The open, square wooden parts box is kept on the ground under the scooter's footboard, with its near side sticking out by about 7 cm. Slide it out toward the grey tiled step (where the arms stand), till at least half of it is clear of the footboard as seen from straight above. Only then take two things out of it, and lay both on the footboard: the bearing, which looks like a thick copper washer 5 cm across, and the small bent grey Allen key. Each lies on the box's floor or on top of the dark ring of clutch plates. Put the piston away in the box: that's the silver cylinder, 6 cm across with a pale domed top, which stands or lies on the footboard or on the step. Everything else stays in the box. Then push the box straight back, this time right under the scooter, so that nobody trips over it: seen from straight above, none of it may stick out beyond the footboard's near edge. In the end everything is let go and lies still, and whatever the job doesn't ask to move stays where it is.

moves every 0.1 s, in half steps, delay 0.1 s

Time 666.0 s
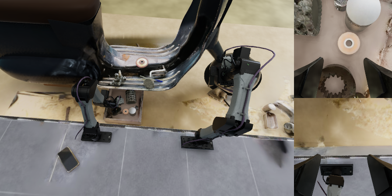C561 R603661360503589545600500493087 L449765368572567516522501402074

L530528492498502496500
L538534499
L543534507
L539526517506498496500
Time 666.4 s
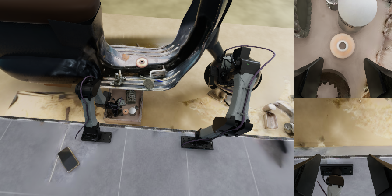C561 R603661360503589545600500493087 L453771365573567512520496402074

L534520526508498497500
L526512530510496497500
L522510531510496499500
L516508523508496499500
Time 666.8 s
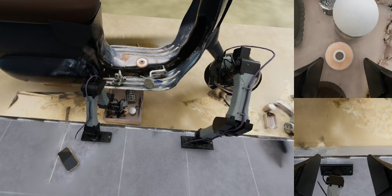C561 R603661360503589545600500493087 L456774365574566512520496402074

L513506521508498501500
L509502519508498501500
L507500518508498503500
L505500516506498504500
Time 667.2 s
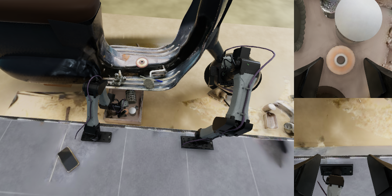C561 R603661360503589545600500493087 L458775366575565513520496402074

L503500514506498504500
L503500514506498504500
L503500514506498504461
L503500514506498504461
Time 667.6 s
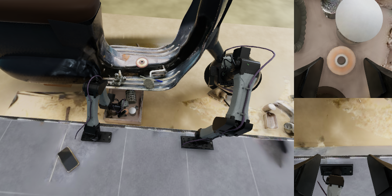C561 R603661360503589545600500493087 L458775366575565513520497402059

L503500514506498504476
L505500512504498502484
L503500512504498502484
L503500510504500502484
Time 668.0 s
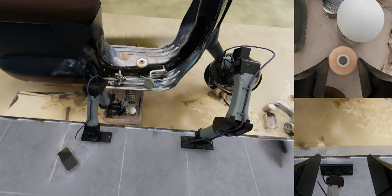C561 R603661360503589545600500493087 L458775367575565514521497402052

L499496510
L497492508
L486480507
L476468504
L468456500
L464448500506500502490
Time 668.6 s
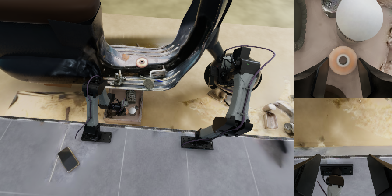C561 R603661360503589545600500493087 L456773367574566514521497402052

L468452496
L475460488
L481470485
L487476487
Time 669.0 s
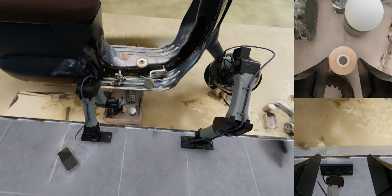C561 R603661360503589545600500493087 L451768368573567516522500403052

L493480488
L497480492502504496490
L500480496502504496490
L500480498504502494490
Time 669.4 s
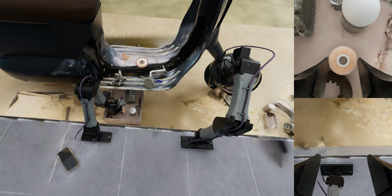C561 R603661360503589545600500493087 L451768367572567515522499402052

L500480498504502494490
L500478500504502494490
L500478500504502494490
L502478500504502494490
L502478500504502494490
L502478500504502494490
L502478502504502494490
L502478502504502494490
L502478500504502494490
L502478500504502494490
L502478500504502494490
L502478500504502494490
L502478500504502494490
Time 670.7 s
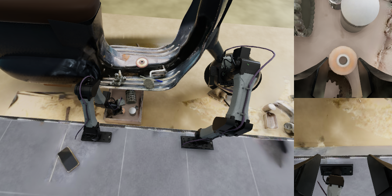C561 R603661360503589545600500493087 L450767367573567515522499402052

L502482502504502496490
L502490498
L502496496
L500500496
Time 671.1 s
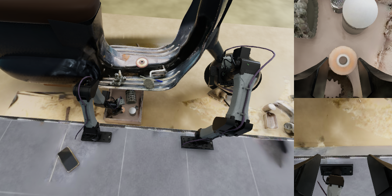C561 R603661360503589545600500493087 L451766367574566516521500402052

hold
hold
hold
L500488498496494500490
L500480496494486500490
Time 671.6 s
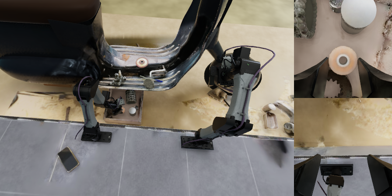C561 R603661360503589545600500493087 L451766367574566516521500402052

L503452490490472501490
L505434484484462503490
L509412483482452507490
L515400485483446511490
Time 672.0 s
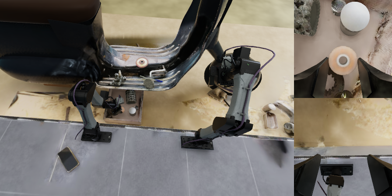C561 R603661360503589545600500493087 L451754365572566524533497406052

L515396487481440511490
L511398489479436511490
L508400499481430511490
L507394512483428511490
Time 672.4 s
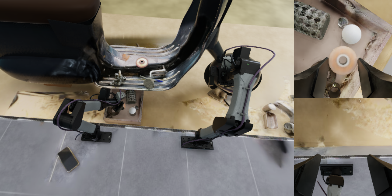C561 R603661360503589545600500493087 L457732362562568538556496417052

L515380539493422509490
L516370557499418508490
L521380573504416506490
L524388585508414503490
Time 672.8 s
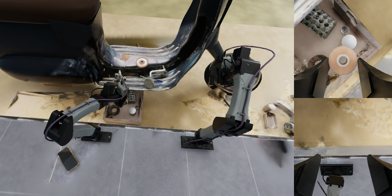C561 R603661360503589545600500493087 L464712368547570554577497436052

L525414597510414501490
L525434603510414501490
L526452610510414501490
L528456616514416501490
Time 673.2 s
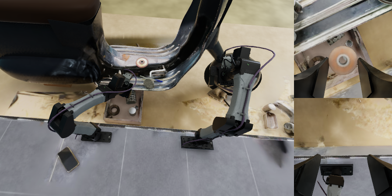C561 R603661360503589545600500493087 L469705379529571564592499460052

L536468622518424499490
L540478621520432497490
L531506596518452497490
L521524573518472499490
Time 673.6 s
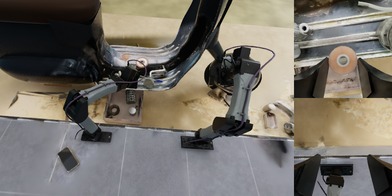C561 R603661360503589545600500493087 L476704394510570571599500487052

L509528545516482499490
L507522540518484499490
L504518534516486499490
L504516532516486501490
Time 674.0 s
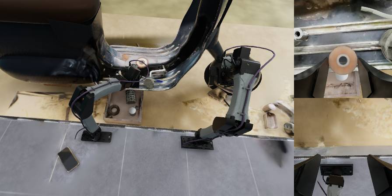C561 R603661360503589545600500493087 L476709395508571570599501488052

L504510532516486501490
L502506532516486501490
L502506530514486501490
L500506530514486501490
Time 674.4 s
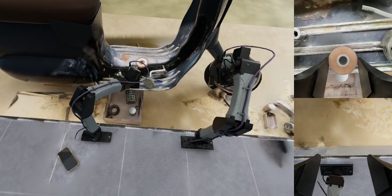C561 R603661360503589545600500493087 L477710396508571570599500488052

L502504528514486501490
L502506528514486501490
L502504528514486501490
L500504528514486501490
L500504528514486501490
L500504528514486501490
L500504528514486501490
L500504528512486501490
L502504528512486501490
L502504526512486501490
L502504526512486501490
L502504526512486501490
L502504526512486501490
L502504526512486503490
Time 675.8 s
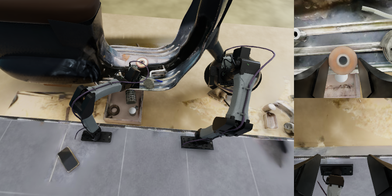C561 R603661360503589545600500493087 L477710396508570571599500490052

L500504524512488503490
L499504518508492503490
L497502512506494504490
L497502510506494504490
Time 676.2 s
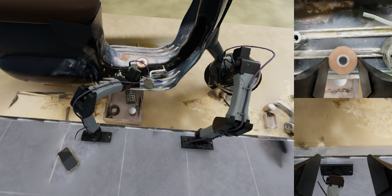C561 R603661360503589545600500493087 L477710398506568573600499492052

L497502510506494504490
L496500506504494504522
L496498502504494506522
L496494498502494506518
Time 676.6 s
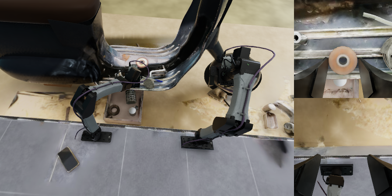C561 R603661360503589545600500493087 L477710398506568573600500493073

L494490494503494508500
L493470486500496506500
L495448482502496506500
L479432463506498500494
